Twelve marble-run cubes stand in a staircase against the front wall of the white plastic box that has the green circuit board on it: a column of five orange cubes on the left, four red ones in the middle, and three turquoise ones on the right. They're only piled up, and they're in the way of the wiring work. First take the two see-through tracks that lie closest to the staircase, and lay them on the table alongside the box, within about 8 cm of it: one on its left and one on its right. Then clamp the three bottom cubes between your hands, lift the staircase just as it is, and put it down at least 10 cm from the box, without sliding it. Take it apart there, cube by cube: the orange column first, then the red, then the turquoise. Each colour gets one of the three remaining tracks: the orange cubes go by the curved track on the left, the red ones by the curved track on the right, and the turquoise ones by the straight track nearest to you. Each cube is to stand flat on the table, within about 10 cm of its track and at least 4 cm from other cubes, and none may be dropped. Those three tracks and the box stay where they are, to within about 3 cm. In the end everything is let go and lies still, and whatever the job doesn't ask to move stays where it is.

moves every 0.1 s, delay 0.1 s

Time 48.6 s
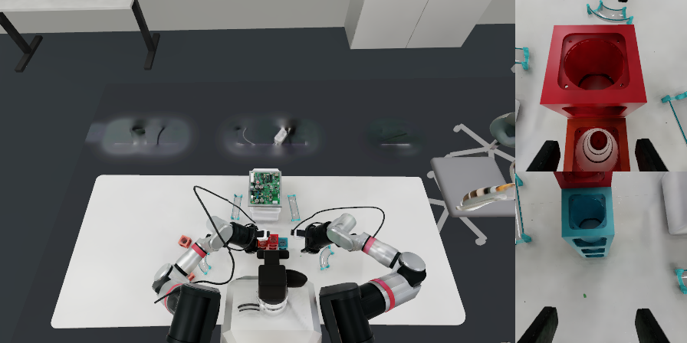C559 R547827349453588506512500599066e619754300 L500829350568574497496500400062e418783300

L500502500500500499473
L499500500499499500485e496497502
L498500500499499500488e496496502
L494499500500500500488
L491498500500500500488
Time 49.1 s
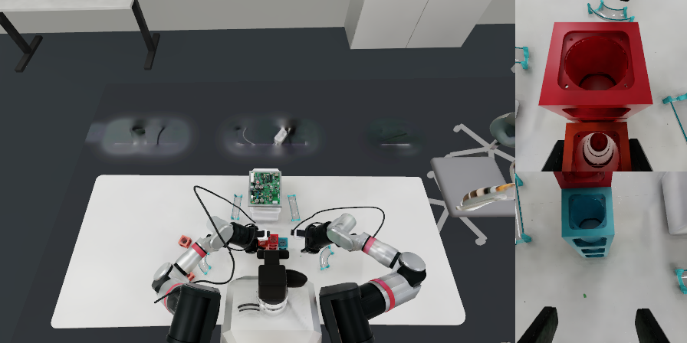C559 R547827349453588506512500599066e619754300 L500830350568573497496500400045e417782301

L492498500
L492495500
L491493500
L490492500
L490492499
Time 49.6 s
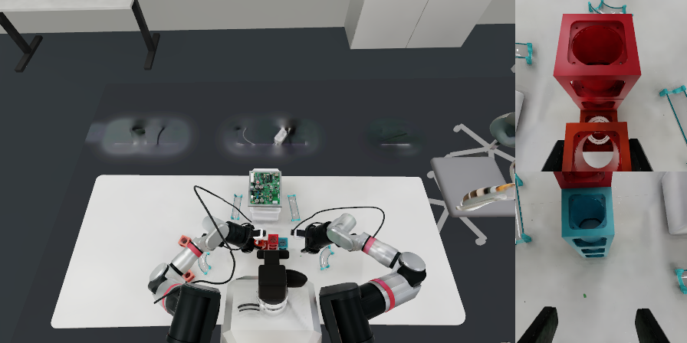C559 R547827349453588506512500599066e619754300 L495828350568574497496500400045e414780300

L490492500
L491492500
L491492500
L490492500e488490501
L494495500e491492502
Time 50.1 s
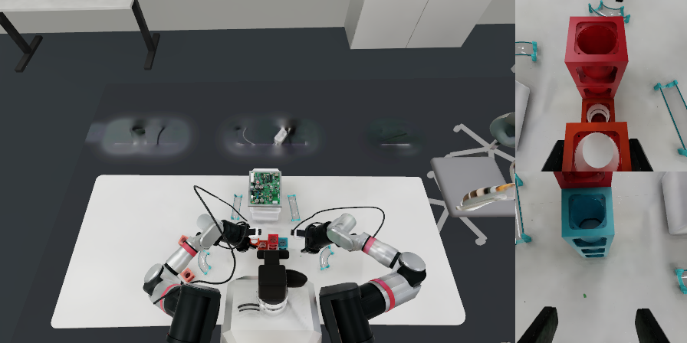C559 R547827349453588506512500599066e619754300 L490823350568573497496500400045e411778300

L498498500
hold
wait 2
L498502500e500500499
L491508500500502500490e499500498
L480517499499503501490e497500496
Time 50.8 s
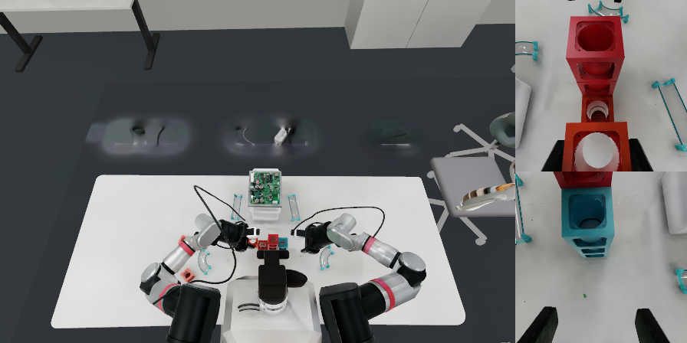C559 R547827349453588506512500599066e619754300 L489823350568573497495500400045e408776300

L471524498499503502490e495499493
L464528495499504502490e494499491
L459530492498505502490e494499491
L456530490498504501490e494499490
L456528488499504500490e493499490
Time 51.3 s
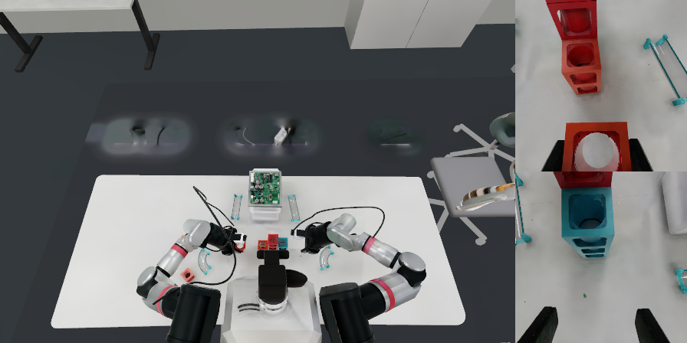C559 R547827349453588506512500599066e619754300 L472836348566575490486499401045e406776296

L458525486499504499490e493498490
L462521486499503499490e494498491
L468516487499501499490e495498492
L475512490500501499490e496499493
L484507493e498499496
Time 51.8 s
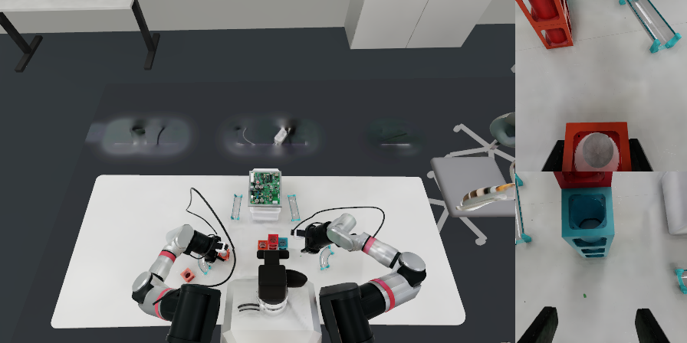C559 R547827349453588506512500599066e619754300 L454846341566574486479500402045e403775292

L494503497e499500498
L498501499
hold
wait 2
L500504500
L500509500
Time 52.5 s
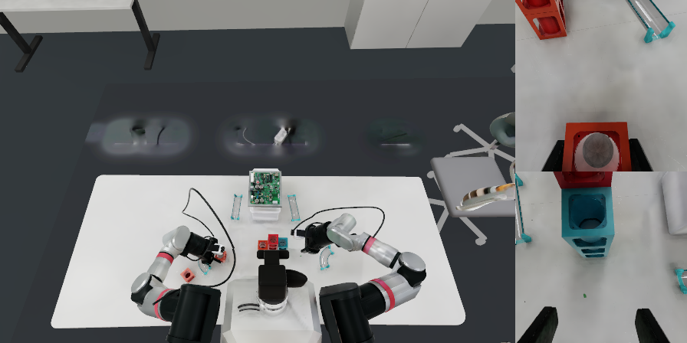C559 R547827349453588506512500599066e619754300 L451848340566574486479500402045e403775291

L501510500
L501509500
L501507500e499496506
L500507500e498495507
L498504500500500500523
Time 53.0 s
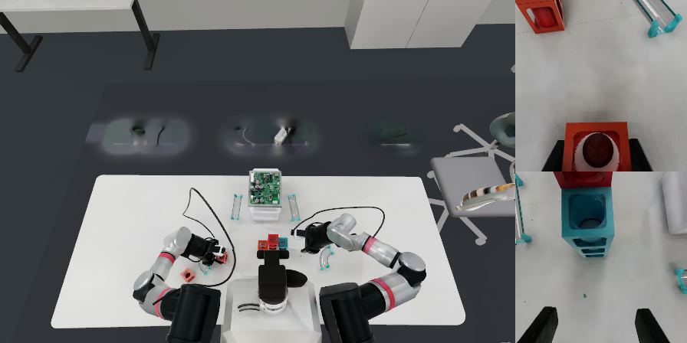C559 R547827349453588506512500599066e619754300 L451852340567573486479500402045e404776293

L500501501500500500523
L500501500500500500516
hold
L499496500
L499491500e491490501
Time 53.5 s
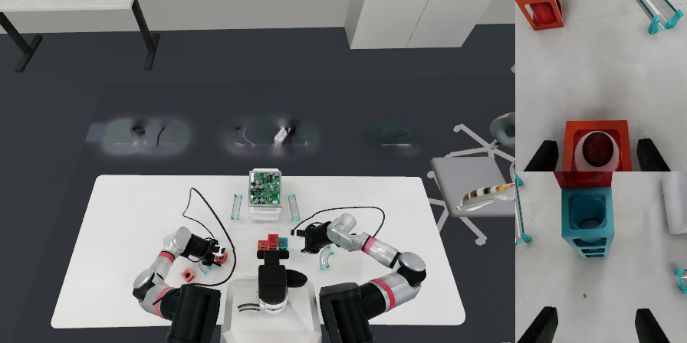C559 R547827349453588506512500599066e619754300 L451852340567573486479500402067e403775293

L498488500e489488501
L497488500
L498488501
L498488500
L498488500
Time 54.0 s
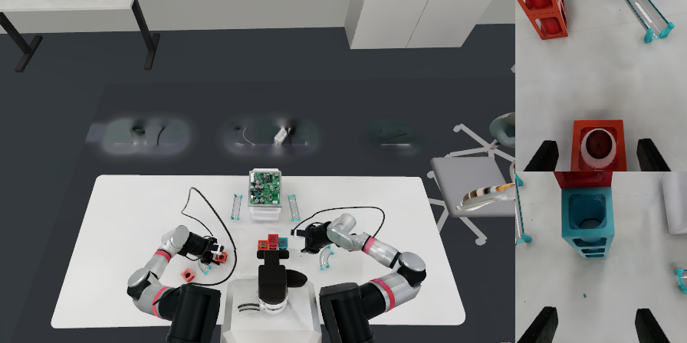C559 R547827349453588506512500599066e619754300 L450847341567573486479500402067e399771293

L498488500
L499493499
L499497499
Le498496502
hold
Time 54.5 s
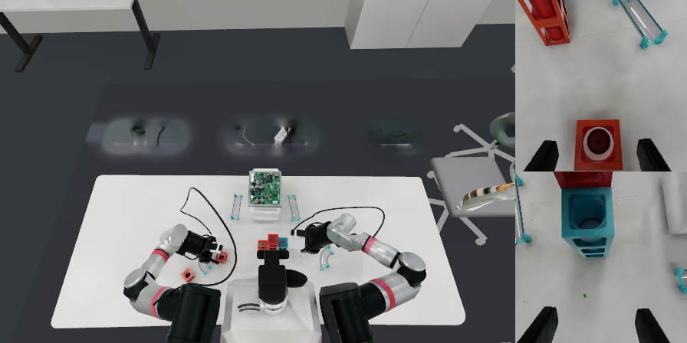C559 R547827349453588506512500599066e619754300 L449843341567573486479500402067e398768293

hold
hold
hold
L514500503500499498500e504505502
L546497511500495493500e515516504
L580490519499491487500e528528506
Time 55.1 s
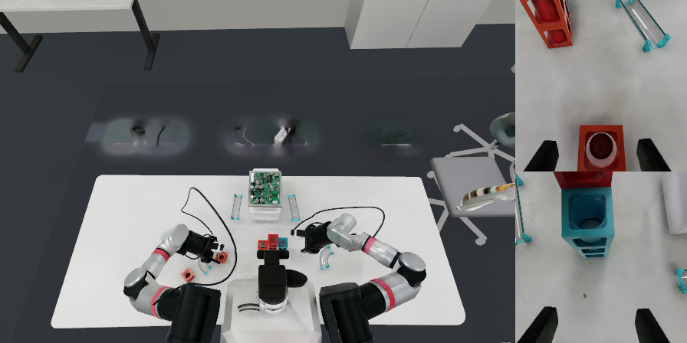C559 R547827349453588506512500599066e619754300 L454843342569572487482500402067e399770293

L597480522499490483500e536532507
L591473520499491483500e536528507
L561477512499494488500e525517505
L524489505500497495500e510506502
L504498502
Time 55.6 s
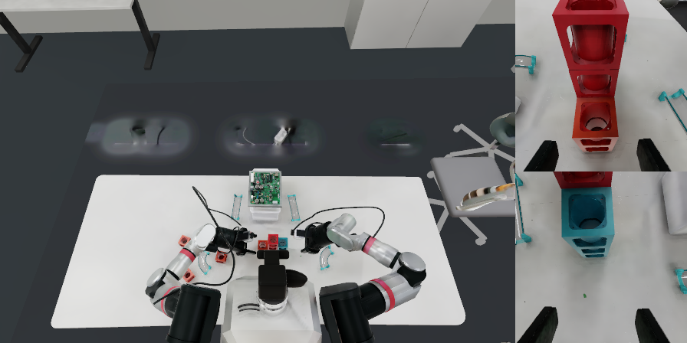C559 R547827349453588506512500599066e619754300 L492834350585553497496500400067e413782296

hold
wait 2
L503504500
L507507500
L509508499
L509507500
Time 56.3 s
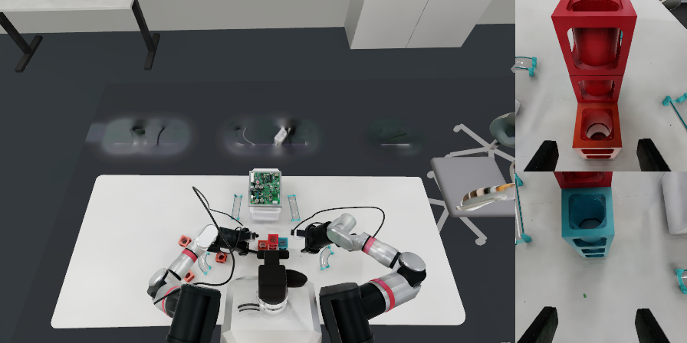C559 R547827349453588506512500599066e619754300 L494835350585553497497500400067e414783296

L509508500500501500500
L510507500
L509507500
L509506500
L508506500500500501492
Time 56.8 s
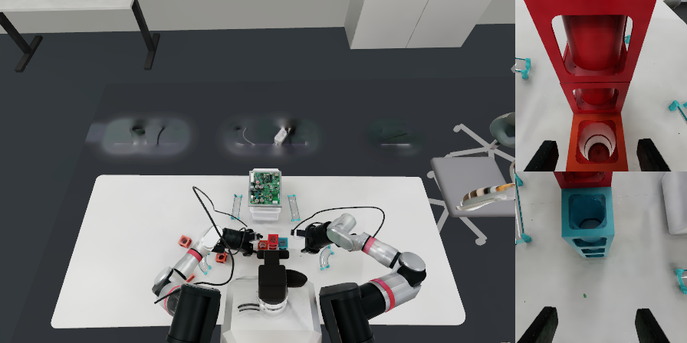C559 R547827349453588506512500599066e619754300 L499838350585553497496500400067e418784297

L507505500500500501492
L503503500499500500469
L500501500499500500473
L499500500500500500485
L498500500500500500488
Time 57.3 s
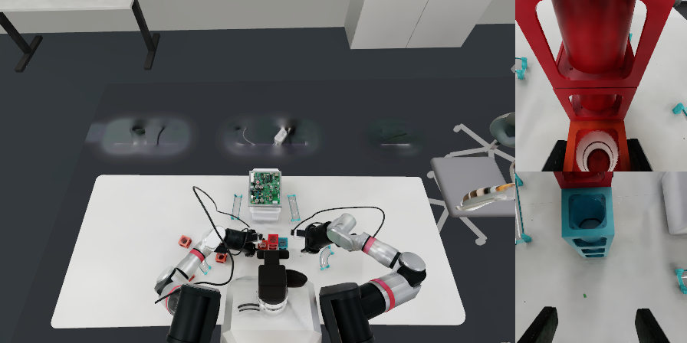C559 R547827349453588506512500599066e619754300 L501840350585553497496500400045e420785298

L495499500500500500488
L493498500500500500488
L492497500
L493497500
L495493500
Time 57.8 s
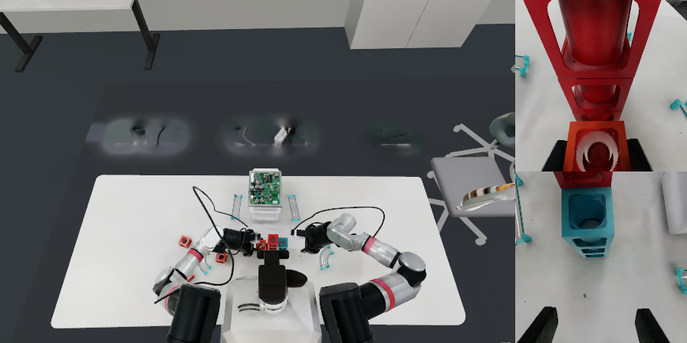C559 R547827349453588506512500599066e619754300 L498839350584553497496500400045e418784297

L498488500
L498486500
L498486500
L498493500
L498498500
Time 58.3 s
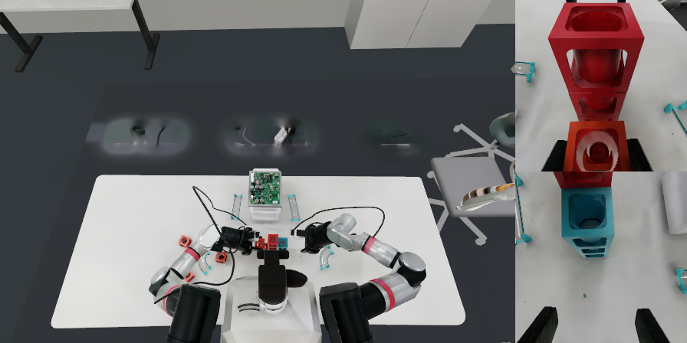C559 R547827349453588506512500599066e619754300 L498833350585553497496500400045e415783297

hold
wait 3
L494502503e500500500
L479508514500496501490e499500499
L459514528500490502490e498499499
L442518533500487502490e497499498
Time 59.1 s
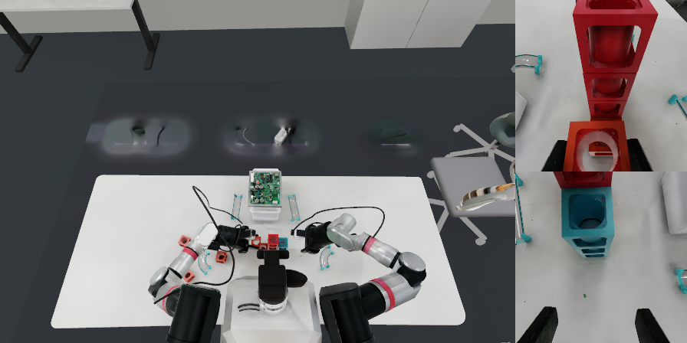C559 R547827349453588506512500599066e619754300 L491835354584554500500501400045e415782297

L430520531500485501490e496498498
L426519525499484500490e496498498
L429517516499484499490e496498498
L439512509499485498490e496499497
L452510503499488498490e497499498
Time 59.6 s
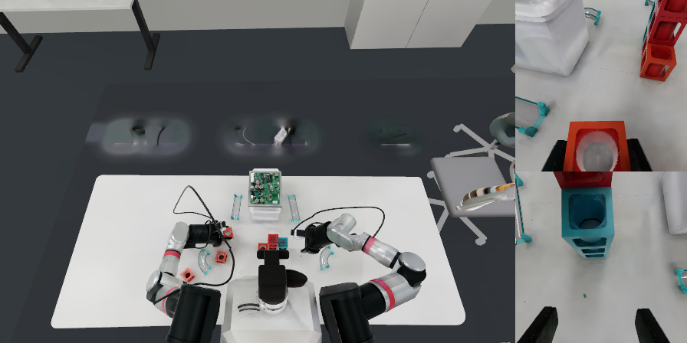C559 R547827349453588506512500599066e619754300 L456844367581555522526501403045e413781296

L472505501500493498490e499499500
L490502499500497499490e500500500
hold
hold
hold
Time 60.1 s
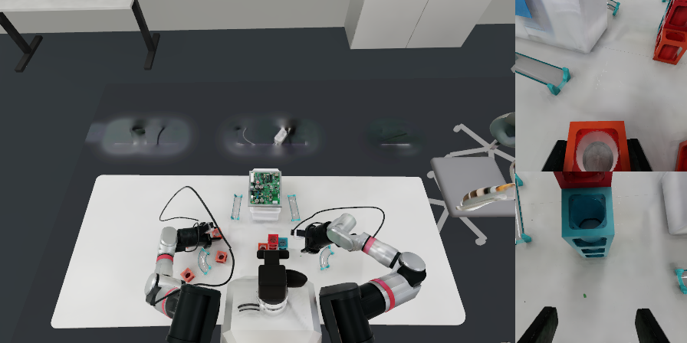C559 R547827349453588506512500599066e619754300 L446846367579553529534500406045e412781295

hold
L501505501
L500509501
L500509500
L501507500
L502507500
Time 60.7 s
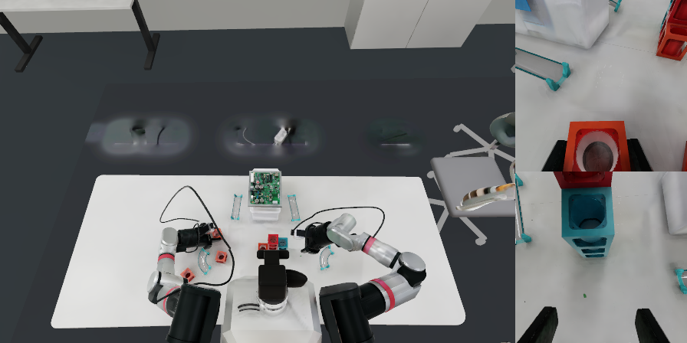C559 R547827349453588506512500599066e619754300 L446849367579553529535500406045e414781297

L501507500
L501504500499501500523
L501501500499500500523
L501500499500500500516
hold
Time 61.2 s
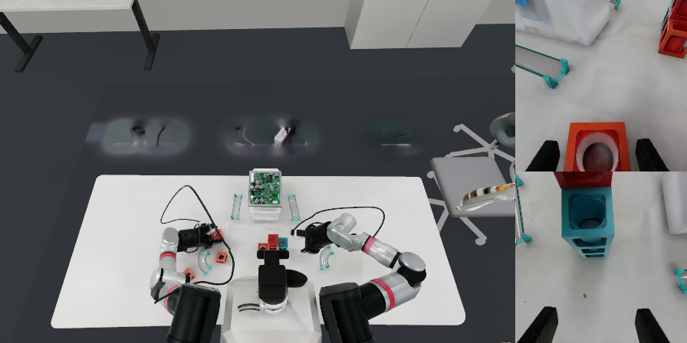C559 R547827349453588506512500599066e619754300 L446851368580553529534500406065e415781300

L499496499
L498491499
L496489499
L496489499e487494491
L496488499e486493492
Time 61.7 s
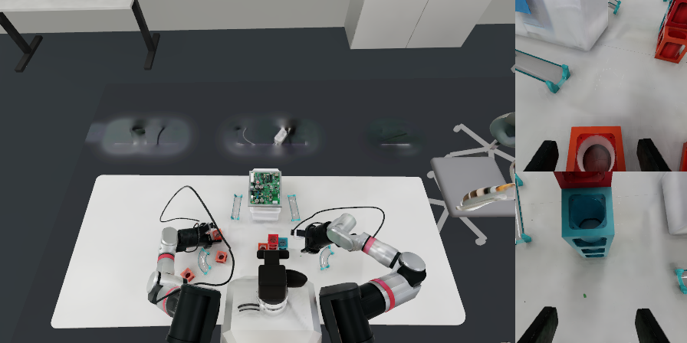C559 R547827349453588506512500599066e619754300 L446847368580553529535500406067e413781297

L496490497
L497489497
L497489498
L497493499
L499498499
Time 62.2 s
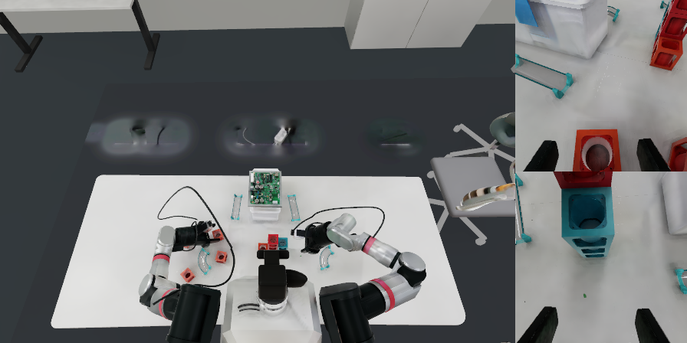C559 R547827349453588506512500599066e619754300 L445842367580553529534500406067e408779293

hold
hold
hold
L516503496499504500500e504503501
L559507485497513500500e516511503
L608506472497522500500e529520504
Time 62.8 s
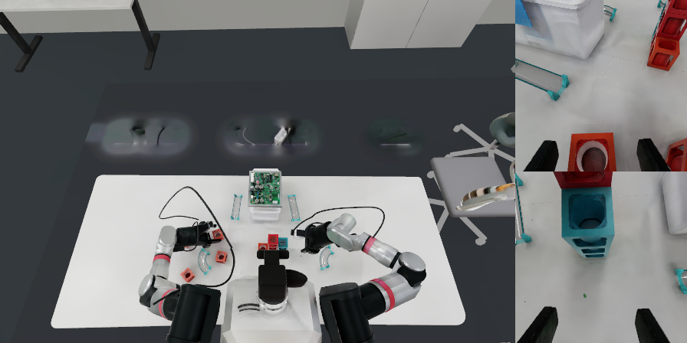C559 R547827349453588506512500599066e619754300 L450843365581554524530498405067e409780293

L629496464500525499500e537522504
L617486463504523498500e535518504
L578485474504515498500e525511503
L532492489502506499500e511505501
L506498498
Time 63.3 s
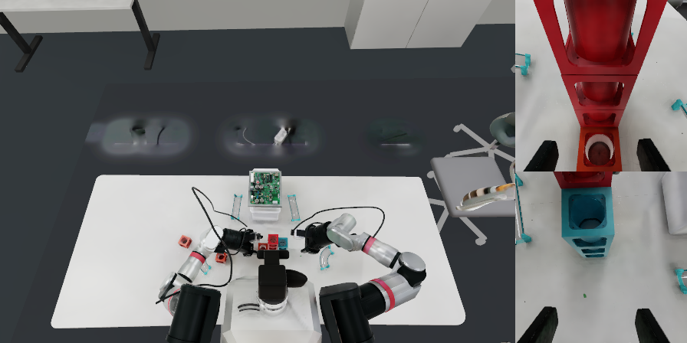C559 R547827349453588506512500599066e619754300 L499840350585553497497499400067e423788294

hold
hold
hold
L500506500
L501511500
L501513500
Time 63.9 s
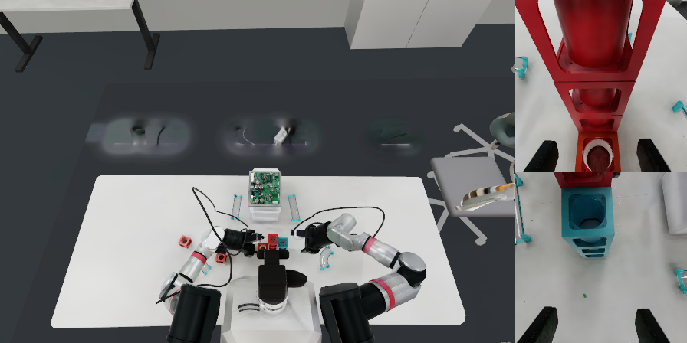C559 R547827349453588506512500599066e619754300 L500841350585553497496500400067e424788294

L502512500
L502512500
L503512500
L503511500
L503511500
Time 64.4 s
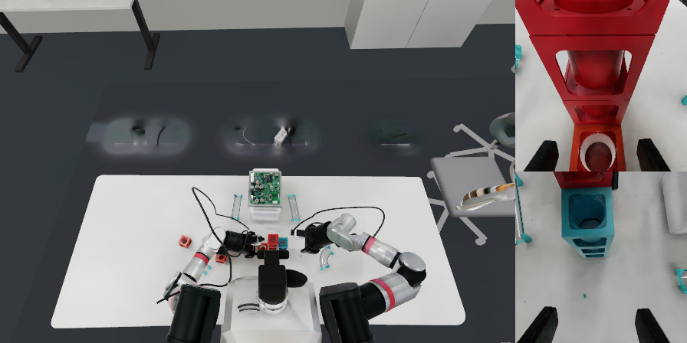C559 R547827349453588506512500599066e619754300 L500847350585553497497500400067e427789295

L502510500500500500491
L503508500500500500492
L502504500500501500469
L501501500500501500473
L499499500500500500485
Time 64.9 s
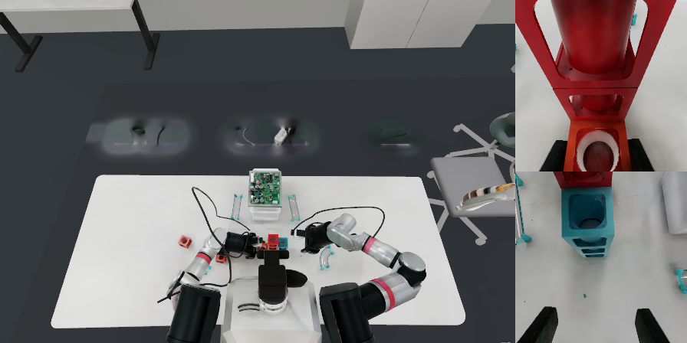C559 R547827349453588506512500599066e619754300 L501851350584553497496500400046e430790297

L499499499500500500488
L495499499500500500488
L493499500500500500488
L492498500
L494497500
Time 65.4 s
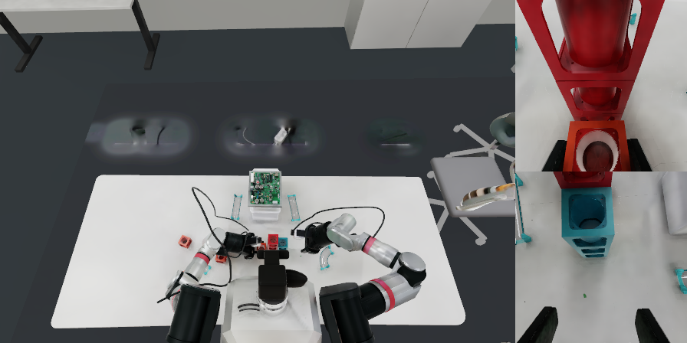C559 R547827349453588506512500599066e619754300 L499851350584554497497500400045e429789296

L496493500
L498488500
L498486500
L497487499
L498493499
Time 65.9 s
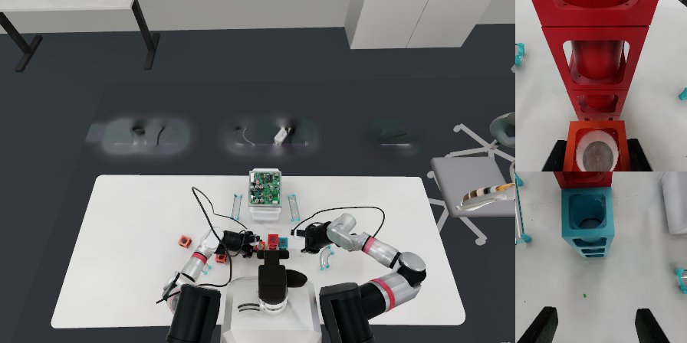C559 R547827349453588506512500599066e619754300 L498846350585553497497500400045e426789295

L498498500
L499500500
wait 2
L500500498500500499490e500500498
L500499494500498496490e498502491
L500498489501494492490e495505479
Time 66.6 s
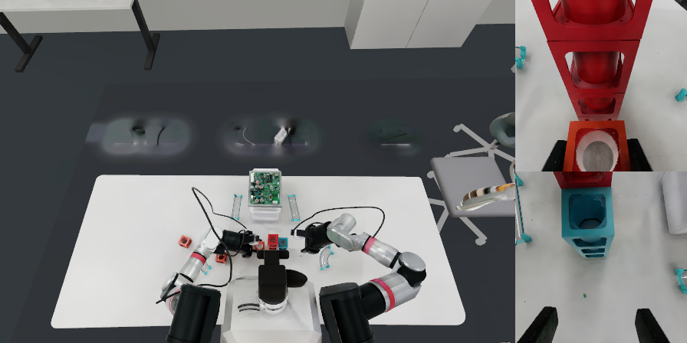C559 R547827349453588506512500599066e619754300 L497844349585552498497501400045e424789293

L499498485502490489490e493506468
L495497482502487487490e491505460
L489496480502483487490e491503452
L482496480501479489490e491499444
L473498479500475491490e492494440
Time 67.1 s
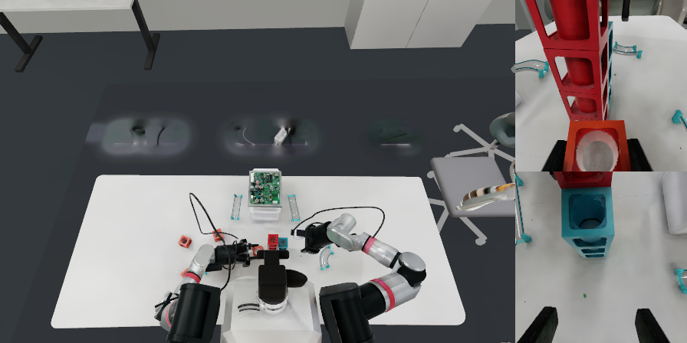C559 R547827349453588506512500599066e619754300 L495842343592533521521504402045e421790275

L465499478500473493490e493488437
L457502474498472496490e495482437
L450505472495471500490e498476438
L446507468492471503490e500471440
L446509464491473505490e502468446
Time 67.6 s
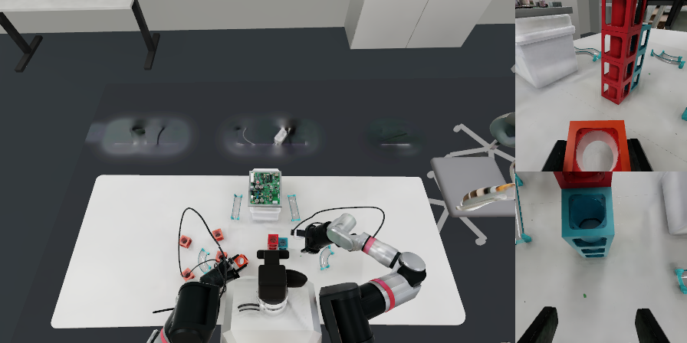C559 R547827349453588506512500599066e619754300 L474841332572528564566500425045e418783244

L449510460490476507490e504466452
L453509459489479507490e505466459
L460507461489483506490e505468467
L468505465490486506490e505472474
L477503473492490505490e504478482
